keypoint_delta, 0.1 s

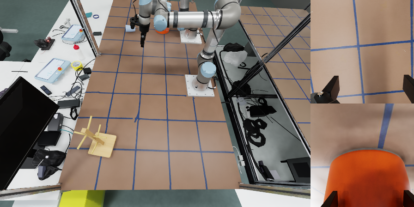R 141 929 1685, -2 67 -74, 100 0 -3, 89. L -62 693 916, -9 100 1, 8 0 100, 89. Camera 1010, 4 88 48, 100 -5 0

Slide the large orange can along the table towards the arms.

R497499496504499500495500501
